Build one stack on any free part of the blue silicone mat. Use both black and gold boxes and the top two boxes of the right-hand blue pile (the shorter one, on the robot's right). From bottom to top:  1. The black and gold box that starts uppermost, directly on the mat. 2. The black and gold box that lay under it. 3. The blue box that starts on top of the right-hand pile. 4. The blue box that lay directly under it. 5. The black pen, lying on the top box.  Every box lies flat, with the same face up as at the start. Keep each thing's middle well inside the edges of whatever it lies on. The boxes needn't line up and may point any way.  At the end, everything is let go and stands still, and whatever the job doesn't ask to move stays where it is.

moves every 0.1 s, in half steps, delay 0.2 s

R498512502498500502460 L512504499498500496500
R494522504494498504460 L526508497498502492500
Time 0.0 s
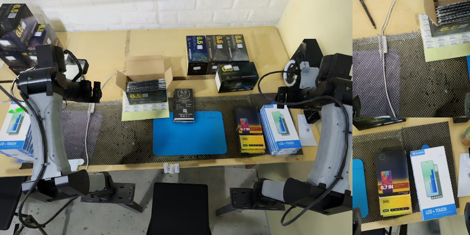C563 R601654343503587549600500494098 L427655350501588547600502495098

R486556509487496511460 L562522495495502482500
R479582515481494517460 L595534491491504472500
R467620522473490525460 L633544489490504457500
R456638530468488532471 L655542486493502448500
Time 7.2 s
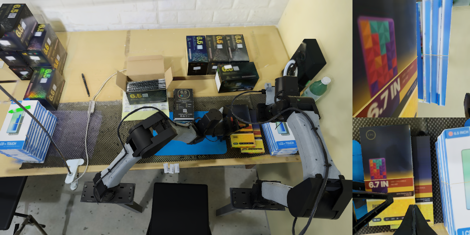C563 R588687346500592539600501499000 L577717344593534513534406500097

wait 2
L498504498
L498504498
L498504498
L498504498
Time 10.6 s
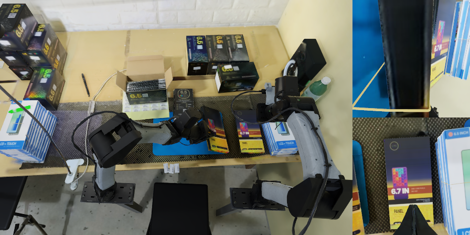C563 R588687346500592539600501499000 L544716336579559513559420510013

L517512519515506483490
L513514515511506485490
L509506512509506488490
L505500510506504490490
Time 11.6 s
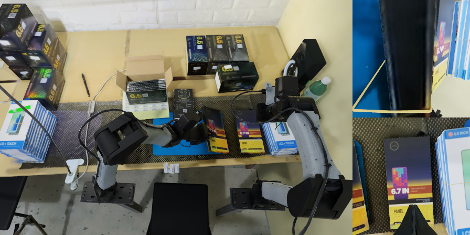C563 R588687346500592539600501499000 L546719337583554515554416505013

L504498506504504494490
L504498504504502496490
L502496500
L502496500
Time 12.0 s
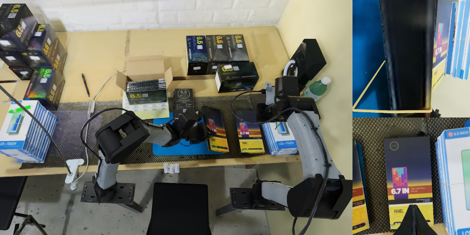C563 R588687346500592539600501499000 L546719338584552514552415504013

hold
hold
hold
hold
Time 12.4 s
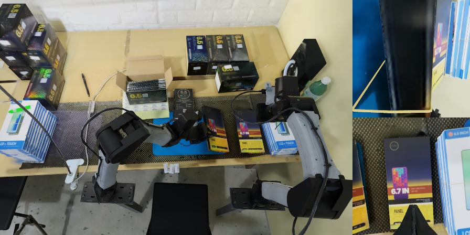C563 R588687346500592539600501499000 L546719338585552514552414503013

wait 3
R500508510500500500540 L500498502500500500540
R499516518498500500540 L500498502500500500540
R498538544492498500540 L500498502500500500540
R497554566490498500525 L502498500500500500533
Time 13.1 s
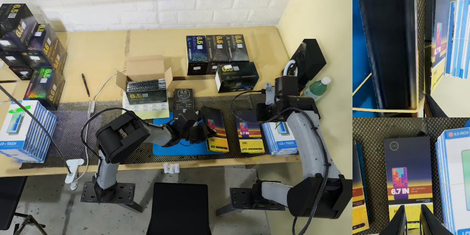C563 R588688347499592539600501499039 L546719338585552514552415502051

R495576598488500499517 L502498500498500500526
R496576622490500500505 L500498500498500500510
R497572642494502500500
R499572648494504498500
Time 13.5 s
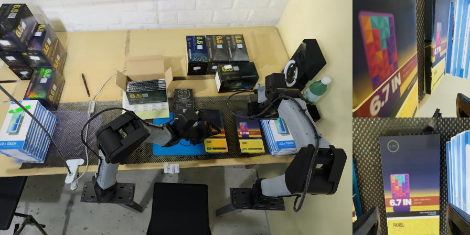C563 R587704357498597525600502501064 L546719338585552514552415502083

R498570624498504498500 L490492498
R499570598498504498500 L478484497
R503560558 L456472492
R506552542504504498500 L436458489
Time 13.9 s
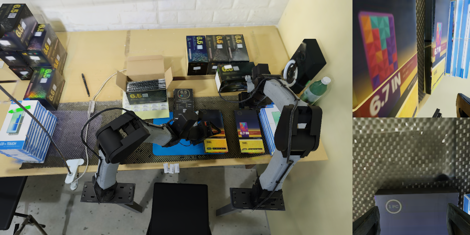C563 R586720375497598518600502502064 L546719338584552514552415502083

R506534530506504498500 L442432489
R507526524506504498500 L463408488
R506516504 L492408468500506494500
R505510488 L507426446496506498500
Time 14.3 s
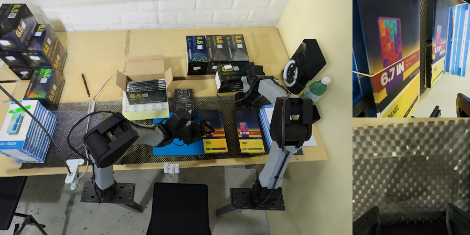C563 R586726381497598520600502502064 L538711338584551517552414502083

R502506460 L533456408494506498500
R501498444498502498500 L552478374492502496500
R498490424498498498500 L565488355492498492500
R494490412 L565492355493492488500
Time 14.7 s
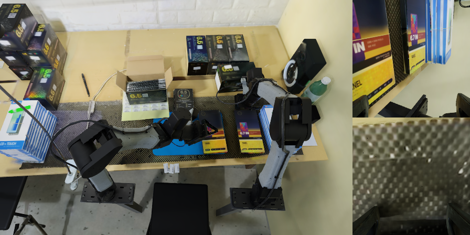C563 R586729378498598522600502502064 L543702325587549511549413498083

R495492406496496498500 L578494386497486484500
R495492408498494498500 L590500412497482484500
R500492410 L594522459497480488500
R502492412 L596520493497480488500
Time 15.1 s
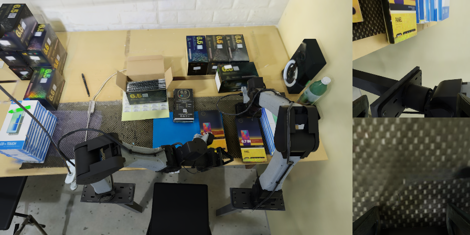C563 R584729363498598521600501503064 L556706297588547506548412497083

R504492422 L577502514499482486500
R505492432 L557492521499484486500
R504492452 L533486518498488490500
R506492466 L521484513498490492500
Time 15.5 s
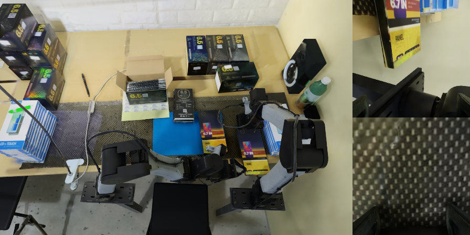C563 R584729352498598520600501504064 L566711296588546510546411499083

R505492478 L515486511498492494500
R505492484 L514488509498494494500
R505480488 L512488507496494494500
R504468492 L512490507496494494500
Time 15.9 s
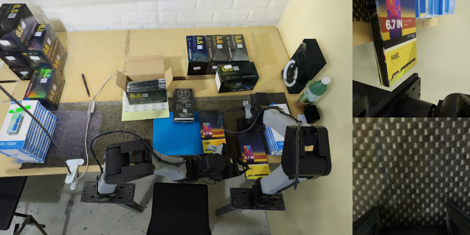C563 R584728349498598521600501504064 L567710297589545512545411500083

R508436496 L510492506498494496500
R512402503 L506496504
R532376492506498500500 L502498502
R552370469510498500500
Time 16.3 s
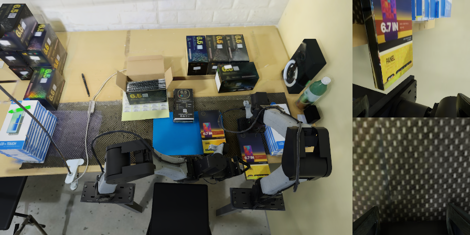C563 R584724349498598520600501505064 L569709298589543514543410502083

R580372430512498501500
R586374412512494503500
R580378412514490505500
R570384417514486505500
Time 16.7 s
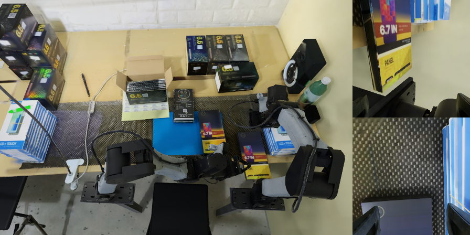C563 R599703343501595532600499500064 L569709298589543514543410502083

R548404430510482504500
R531420439510480506500
R510440454508482506500
R502452466506484506500
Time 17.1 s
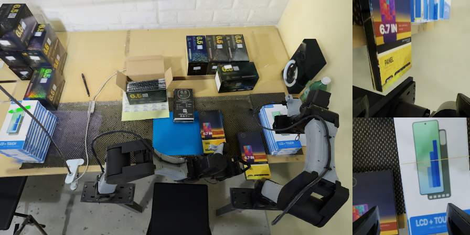C563 R611691335501593537600499501064 L569709298589543514543410502083

R489462479506486506500
R487468487506490504500
R487474489506492504500
R488474491506494504500
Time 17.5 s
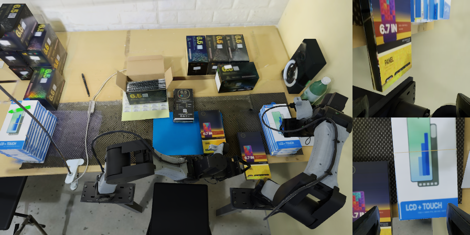C563 R613688332498593538600500506064 L569709298589543514543410502083

R488474491506496504500
R490474494506498502500
R492476496
R494484498
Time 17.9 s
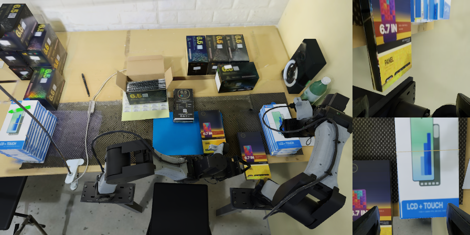C563 R612687331497592539600501507064 L569709298589543514543410502083

R496494498
hold
hold
hold
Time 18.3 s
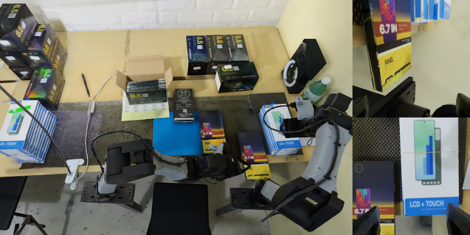C563 R611685331496592540600501508064 L569709298589543514543410502083

hold
L506510500500502500515
L510518500500502500515
L522538501500502500508
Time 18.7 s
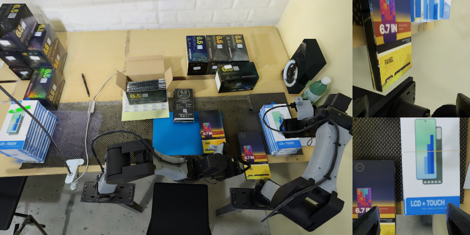C563 R611685331496592540600501508064 L569710298589543514543410502093

L534552502
L544558502
L546560502
L548542504502502492500
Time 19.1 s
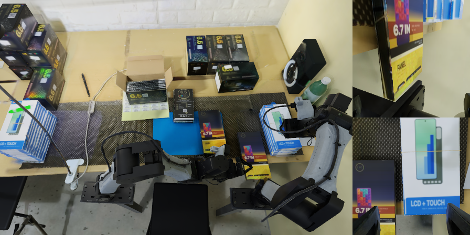C563 R611685331496592540600501508064 L572719299588545514546411503097

L552524505502502492500
L550502504502500492500
L548492506502500492500
L542494506
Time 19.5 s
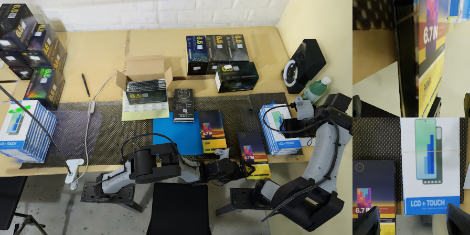C563 R611685331496592540600501508064 L580727300589544514545411502097

L536506506
L526516505
L518522505500500508500
L506518504500500510500
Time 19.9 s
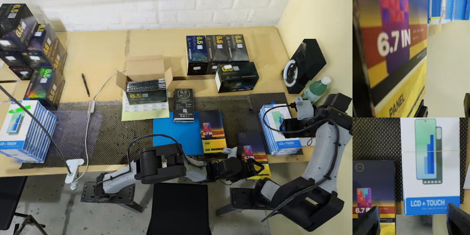C563 R611685331496592540600501508064 L588723300591539514539408502097

L500510502500500510500
L494512502500500510500
L494510502500500508500
L496506502
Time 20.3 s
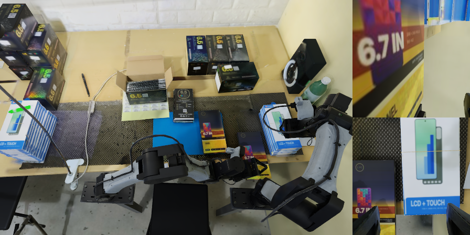C563 R611685331496592540600501508064 L589724300590541514541409502097

L496504502
L496504502
L496504502
hold
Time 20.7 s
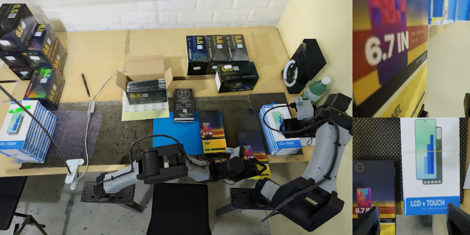C563 R611685331496592540600501508064 L589725300590541514541409502097

hold
L500496502
L502492502
L502492502
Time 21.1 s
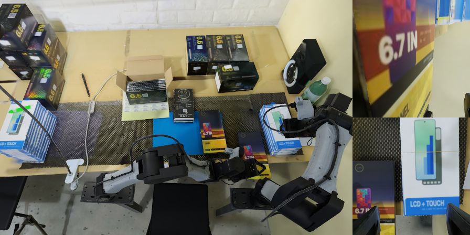C563 R611685331496591540600501508064 L588726300589543514544410502097

L502490502
L502492502
L502492502
R500500500498500500460 L500490500500500498460
R500500500498500500460 L500488500500500498460
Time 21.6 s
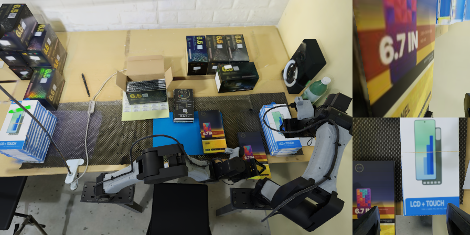C563 R611685331496591540600501508064 L588726300589543514544410502097

R500500500498500500460 L498482498500500498460
R502500498498500502475 L498476500500500498460
R502500498498500502488 L498468498500500496460
L496460498500500496470
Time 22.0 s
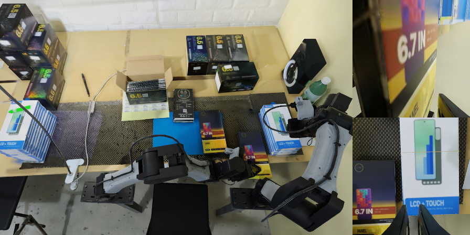C563 R611685331496592540600501508000 L588726300589544514545411502030

L484494497498500506483
L484496497498500506486
L488486499498500500487
L488484497498500500487
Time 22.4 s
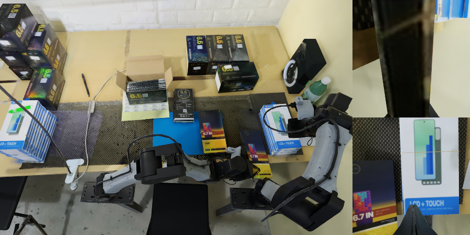C563 R611685331496592540600501508000 L589722300589543513543410501014

R496502498 L488476497
R496502498 L488468497
L486442497
L484416497
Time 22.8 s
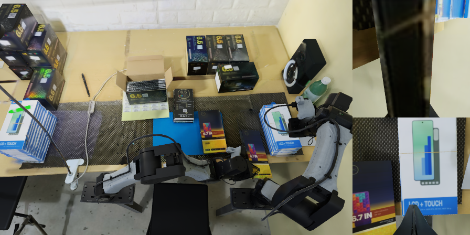C563 R611685331496592540600501507000 L588722300589544513545411501014

L482384497500500494490
L482364499500500492490
L474370505500500494490
L465388512
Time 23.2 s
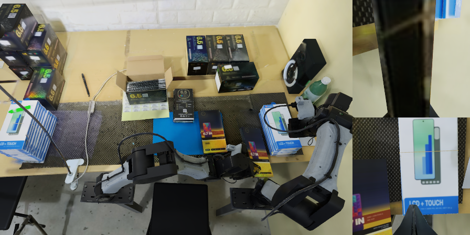C563 R611685331496592539600501507000 L586707299589544513544410501014

L449420527498500500490
L434444545498498504490
L407474565498500506490
L390494575500502508490
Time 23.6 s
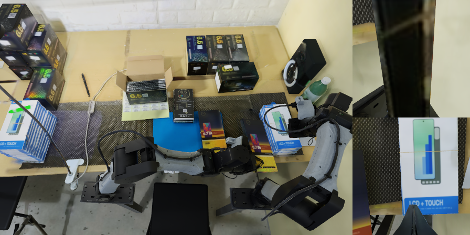C563 R611685331496592539600501508000 L581694303589544515544410502014

L380504576500504508490
L382498574500506506490
R508506506498500500500 L397490561500508504490
R515512511492500500500 L409488550500510502490
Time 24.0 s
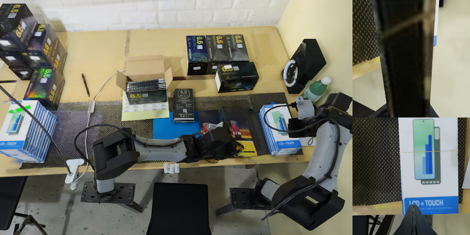C563 R611685331496592539600501508000 L562696319584551519550414506014

R543528528482500499500 L430504533500512500490
R566538539472502495500 L443524519500512500490
R595556553460502492500 L464552502500512498490
R613568558450502490500 L482566493500512496490
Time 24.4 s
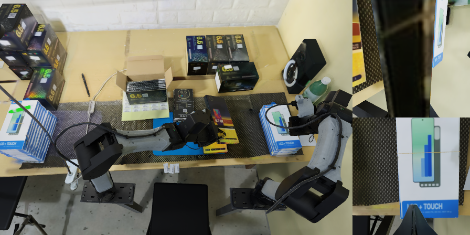C563 R615689335493594532600505508000 L548697329582553520553416507014

R611570554453502488500 L500558492502512490490
R598570537455502488500 L510554497505510488490
R560566507464502490500 L510550498505508488490
R534566494472500493500 L508542500505506486490
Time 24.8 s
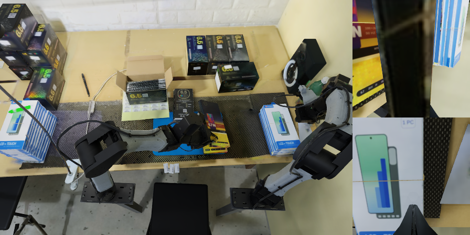C563 R632701348495599511600504507000 L545708328581557516556418507013

R513556481480500493500 L510528500505506486490
R507548484488500493500 L508520500505506486490
R505536486490500494500 L508506500505506488490
R505528488492502496500 L504498500502504490490
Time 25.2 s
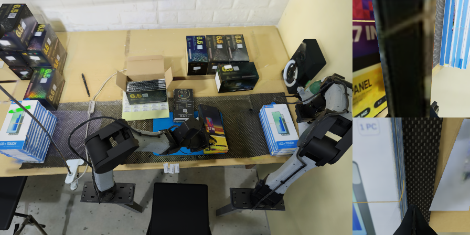C563 R635708349496600503600504506000 L546715328582555516555417506013

R506520490494502496500 L502500498502504492490
R504520490492502496500 L502500498502504492490
R503520488492500496500 L502500498502504492490
R503520488492502498500 L502500498502504492490
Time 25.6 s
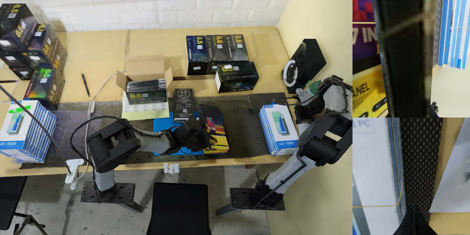C563 R636709349497600503600503506000 L546715328582555516554416506013

R500518490494502498500 L502500498500504492490
R500514494 L500502498500504492490
R500508496 L500502498500504494490
hold
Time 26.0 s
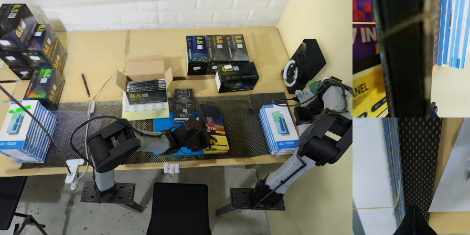C563 R636711347498600500600502506000 L546714328583553516553415505013

hold
hold
hold
hold
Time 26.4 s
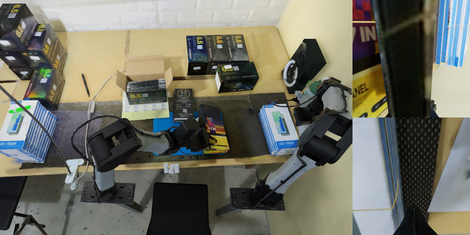C563 R636711347499600500600501506000 L546714328584551515551414505013

L498504500
L498504500
hold
hold
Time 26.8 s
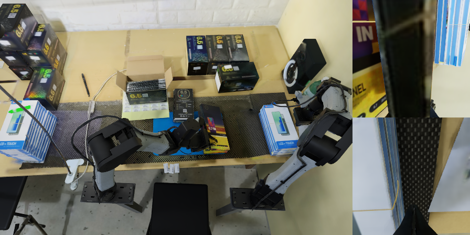C563 R636711347499600500600501506000 L546714328585551515551414504013

hold
R498498500500498502540 L500502500500500502540
R496500500500498502540 L500502500500500500540
R496500500500498500540 L500502500500500502540
R496498500500498502540 L500502500500500502533
R494500500498498502540 L498504500498498502526
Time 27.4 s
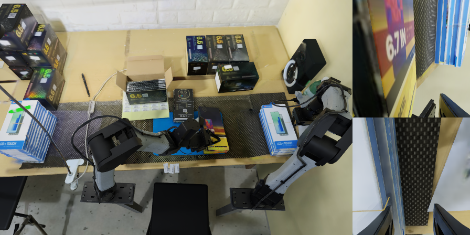C563 R636711347499600500600501506047 L546714328585551515551414504057

R494498500500500502532 L498504500498498502510
R494498500500500502516
R494498498500500502506
R494498498 L488496497
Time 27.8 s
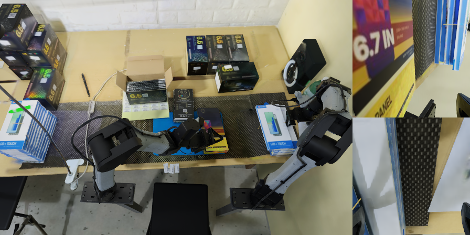C563 R636711347499600500600501506098 L546714328585551515551414504083

R494498498 L476490497
R498484498 L454476492
R502468498 L436460489
R500428496506500500500 L445432487
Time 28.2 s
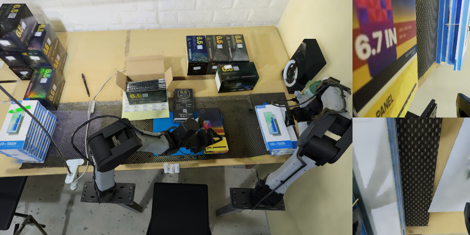C563 R636711347499600500600501506098 L544715328584552515552415504083

R502388498512500501500 L463410488
R468364492534500502500 L505404488502504496500
R435346483556498503500 L533408490500504496500
R415352474564498503500 L586422492500502492500
